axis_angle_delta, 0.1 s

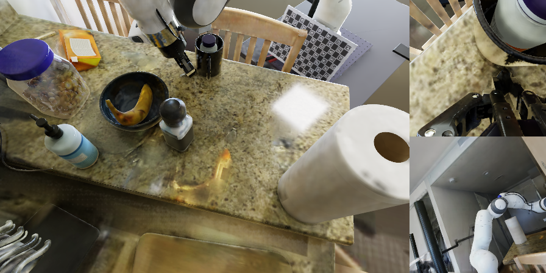R 578 -134 15, -32 7 -94, 21 98 0, 17. Camera 871 272 545, -30 -34 -89, -75 66 0

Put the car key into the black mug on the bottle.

position: 0.1 -0.2 0.3; rotation: -0.52 0.47 0.71 0.1; gripper: 0.0
